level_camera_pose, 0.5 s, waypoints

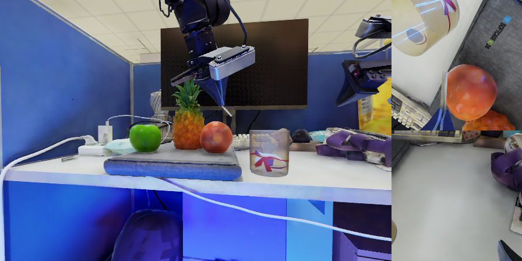R 295 -45 307, -1 45 89, 100 1 1, 87. L 54 -56 390, 36 88 31, -87 44 -23, 3. Camera 99, 0 2 100, 100 0 0
R574489327499545589600501501087 L514486347536588531413544477003

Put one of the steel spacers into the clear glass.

R577488327501543590600500499088 L523486343531589534405528513000
